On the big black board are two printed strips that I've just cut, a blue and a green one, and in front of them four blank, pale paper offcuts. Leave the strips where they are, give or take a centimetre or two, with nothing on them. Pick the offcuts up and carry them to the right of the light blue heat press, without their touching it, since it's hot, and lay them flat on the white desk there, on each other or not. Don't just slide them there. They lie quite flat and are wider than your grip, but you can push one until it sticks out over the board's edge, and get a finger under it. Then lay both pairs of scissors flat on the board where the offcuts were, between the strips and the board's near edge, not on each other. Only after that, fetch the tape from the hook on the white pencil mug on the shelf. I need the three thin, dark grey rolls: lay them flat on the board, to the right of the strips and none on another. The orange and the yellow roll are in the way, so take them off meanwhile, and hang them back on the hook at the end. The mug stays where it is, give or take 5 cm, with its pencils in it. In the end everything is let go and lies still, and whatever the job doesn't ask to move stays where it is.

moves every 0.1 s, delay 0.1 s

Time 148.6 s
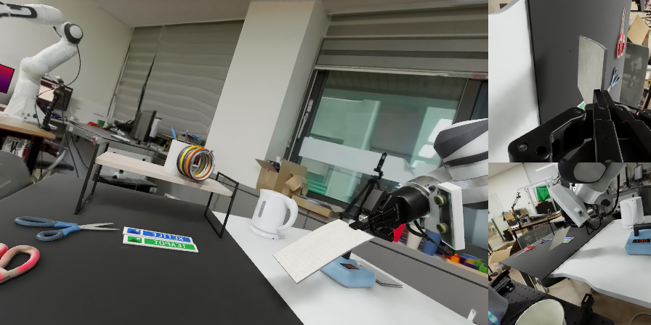C500 R567518378422557474446418480002e661422299

R533482540498511499498
R529484533499509500498
R530484534499509500498
R532484536498510500498
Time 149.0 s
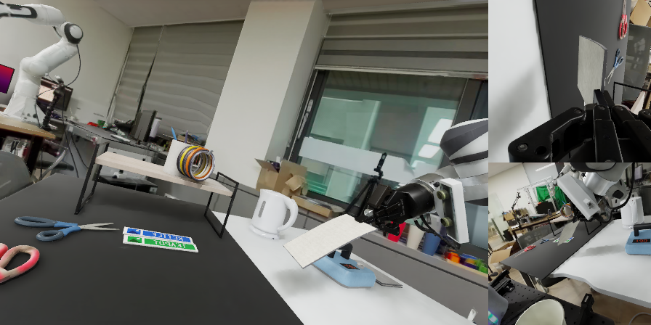C500 R574514387421558481444418485002e661422299

R535483540498512500498e499499502
R530486533498510500498e499499502
R532489533498511500498
R535491534497512499498
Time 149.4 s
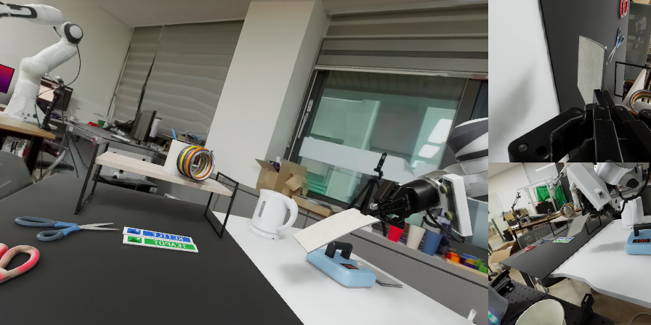C500 R580510396419557488444418489002e661421298

R540492538497514499498
R535494532497512499498
R536496534497513499498
R538497536497515499498
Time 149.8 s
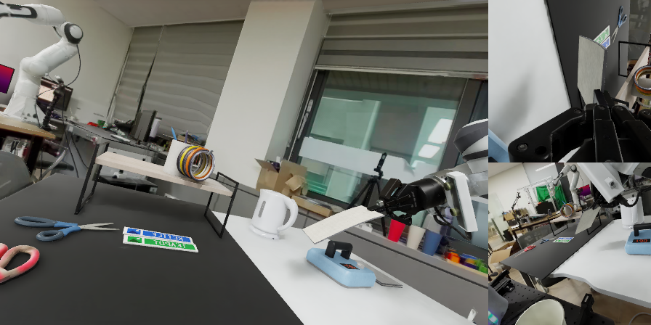C500 R588507405418557496443418495002e661421298

R542498541498518499498
R535500535498515499498
R536501535498516499498e497498506
R539502536497518499498e497497507
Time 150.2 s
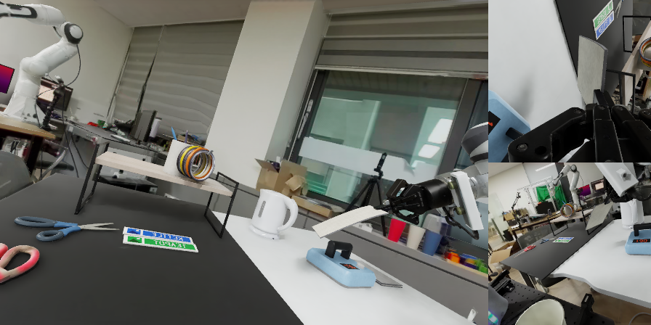C500 R596505413418557506443418503002e661422298

R543503539497520498498
R546504540497521498498
R548504541497521498498
R547504539497521498498
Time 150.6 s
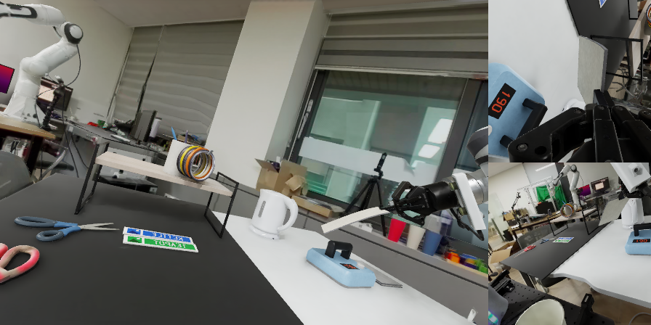C500 R605505423420557520444418513002e661421299

R547505540497521498498
R547505539497522499498
R546505538496521499498
R547505538496522499498e495498515
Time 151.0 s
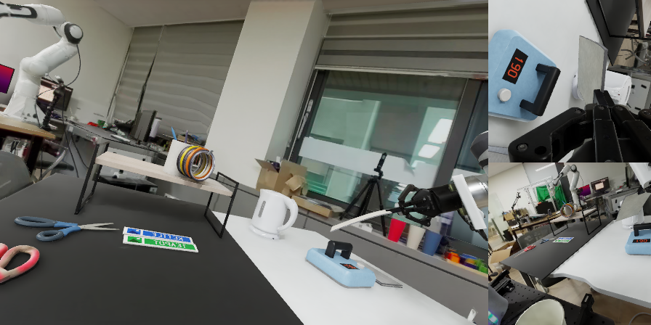C500 R616505433426558534447419523002e661422300

R548505539496522499498
R548505538496521499498
R548505537496521499498
R549505537496522499498
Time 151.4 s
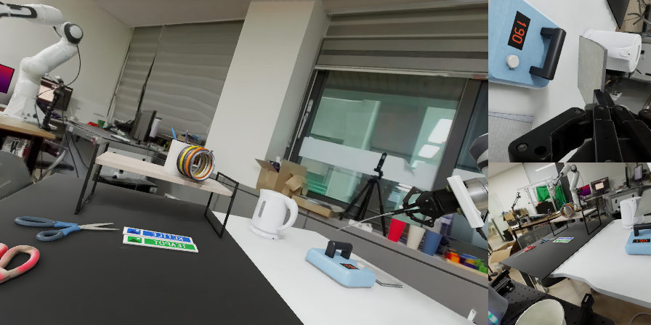C500 R626505443434559547452419533002e660422304

R549505536497522499498
R549507536497522499498
R549508536496522500498
R548510535496522500498
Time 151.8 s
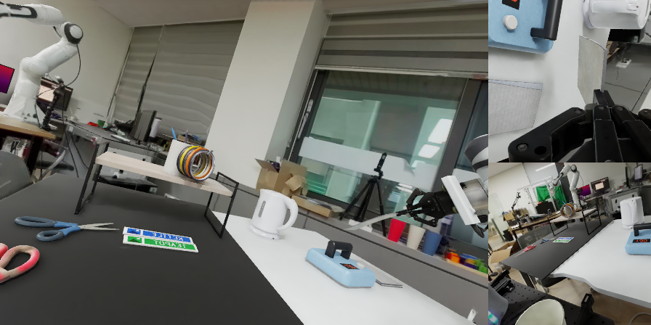C500 R637505454445560559458420542002e659422308

R547519532496521500498
R545528529495520500498
R543536527495519500498e493514533
R533530520496515501498
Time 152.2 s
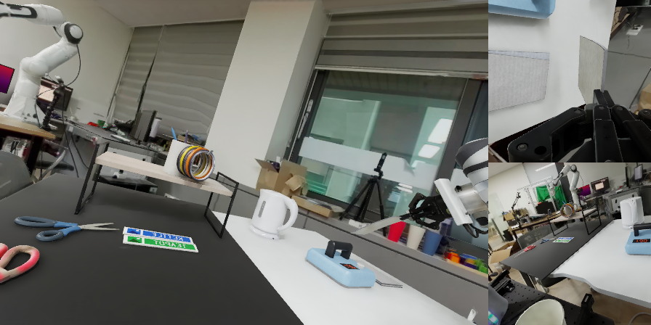C500 R647508462457562566464421550002e657424314

R526537515496512500498
R521544510495509500498
R521554507495509501498
R518547506496508502498
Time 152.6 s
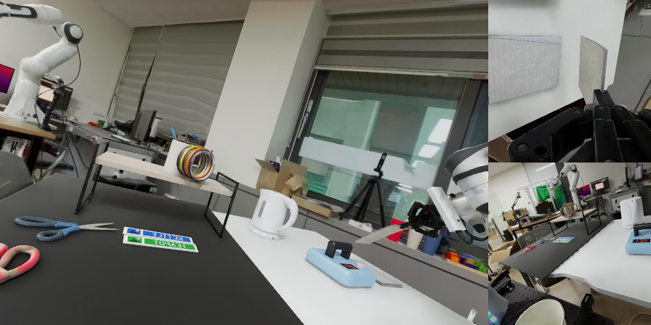C500 R652516466464565567467424556002e655426321

R515551506496507502498
R513555505496506502498
R512561504496506501498
R511553504497505501498
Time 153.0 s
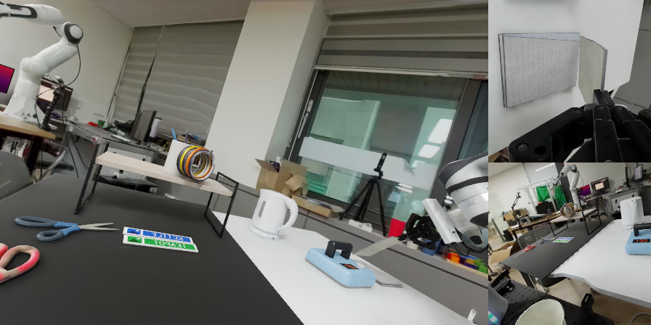C500 R654527466467567566468426559002e655430325

R511555503497504501498
R511556501497503500498
R512552500498503500498
R512552499
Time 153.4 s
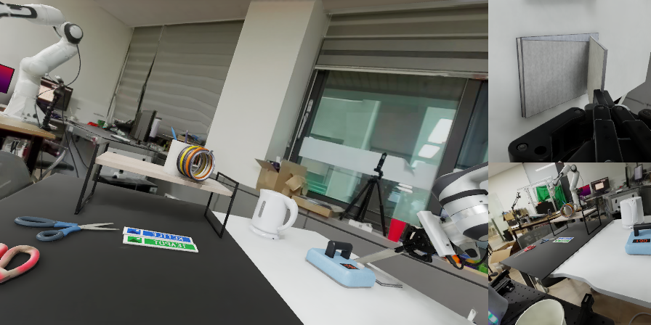C500 R654538466469569565470428562002e656435328

R511549498
R511546498
R510543498
R510539498
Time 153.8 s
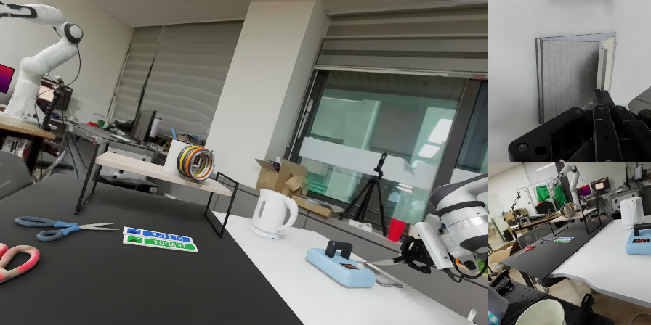C500 R655546465469569565470428562002e658441329

R509535498
R509533498
R508531498
R508529498
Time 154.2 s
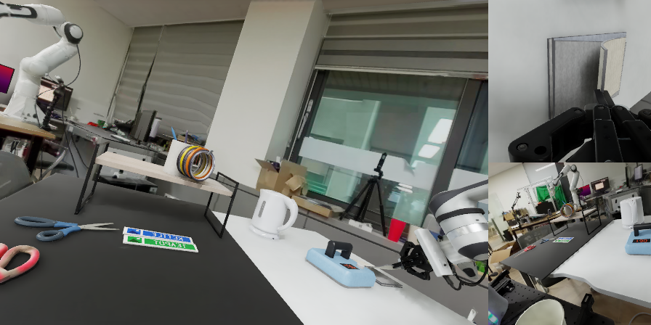C500 R656551464469569565470428562002e659444330

R508530498
R508530497
R508528497499502500523
R507526498499502500523
